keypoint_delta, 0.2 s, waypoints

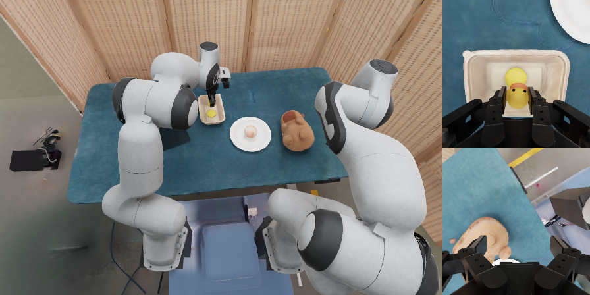R 415 779 486, 0 100 0, -44 0 -90, 85. L -41 977 800, 0 100 -1, 16 -1 -99, 29. Camera 1086, 1 88 48, 100 -1 0

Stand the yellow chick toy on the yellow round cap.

R500500500501500500500500500 L500508501496500529505500473
